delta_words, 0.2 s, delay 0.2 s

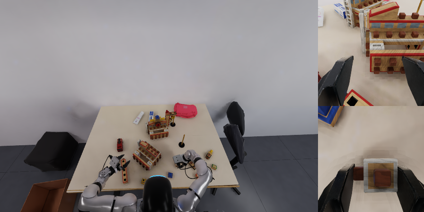R 144 983 342, -48 87 -11, -27 -2 96, 42. L -223 873 341, 61 26 75, 77 0 -63, 58. Camera 1004, 0 72 70, 100 -1 0

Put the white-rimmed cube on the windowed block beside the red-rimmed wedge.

R right 1 up 21 near 6 tipnear 1 close 42 L right 0 tipaway 0 open 1
